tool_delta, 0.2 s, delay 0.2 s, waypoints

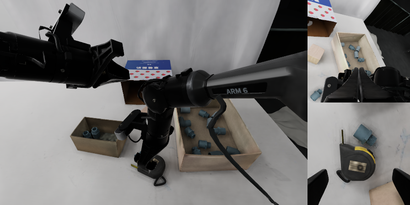R -4 405 261, -9 100 3, 43 1 90, 95. L -67 159 289, 65 49 59, 74 -58 -34, 0. Camera 482, -1 63 77, 100 1 0

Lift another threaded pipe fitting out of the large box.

R494498554500499503501 L500499500500499499500
